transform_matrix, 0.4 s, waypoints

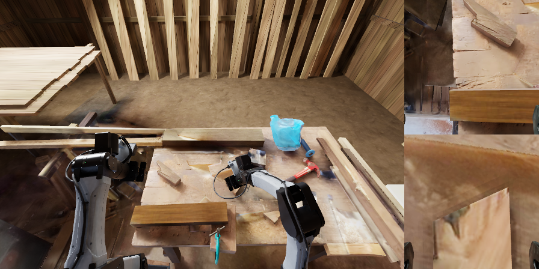R 426 -108 44, 40 22 -89, 50 -87 1, 89. L 277 324 322, 48 2 -88, 2 -100 -1, 98. Camera -81 28 899, 70 5 -71, 6 -100 -1
right matrix: 0.772 0.495 0.398 0.426 0.444 -0.869 0.220 -0.108 0.455 0.006 -0.891 0.044; gripper: 0.089
left matrix: 0.876 0.015 0.481 0.277 0.009 -1.000 0.015 0.324 0.481 -0.009 -0.876 0.322; gripper: 0.098

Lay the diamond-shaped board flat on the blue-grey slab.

right matrix: 0.774 0.495 0.395 0.426 0.444 -0.869 0.219 -0.109 0.452 0.005 -0.892 0.019; gripper: 0.088
